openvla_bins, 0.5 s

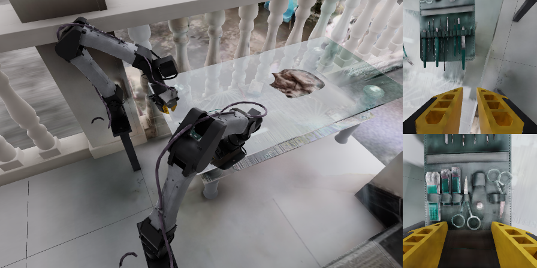R 82 60 957, -28 34 90, 79 -45 42, 61. L -135 -102 1037, 33 81 49, -78 52 -34, 18. Camera 791, 0 -65 -76

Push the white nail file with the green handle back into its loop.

128 128 129 128 128 128 163 128 128 128 128 128 128 50
